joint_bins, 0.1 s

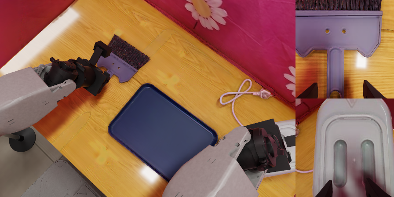R joints -13 2 -4 78 -32 -43 -46, 668 -301 222, 49 -34 -80, -58 -81 -1, 34. L joints -1 3 -9 -78 21 46 -20, 542 175 75, 45 3 -89, 10 -100 2, 46. Torso joints -65. Camera 430 -124 819, 20 18 -96, 67 -74 0

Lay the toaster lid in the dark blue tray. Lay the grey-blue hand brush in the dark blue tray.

128 128 128 128 128 128 128 100 128 128 128 128 128 128 128 130 128
